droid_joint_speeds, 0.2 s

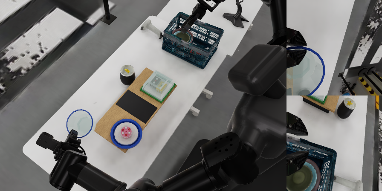R joints 69 -121 -27 -61 -103 22 45, 509 -482 217, 36 45 -82, 34 -88 -33, 35. L joints -51 46 -36 -56 75 57 -14, 619 345 194, 55 -46 -70, -6 -86 51, 8. Camera 91 552 1332, 28 -42 -86, -83 -55 0

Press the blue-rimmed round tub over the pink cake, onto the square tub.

[-0.15, 0.21, -0.15, -0.61, -0.49, 0.27, -0.22, 0.52, 0.82, 0.14, 0.56, -0.60, 0.92, -0.03, 0.24, 1.00]
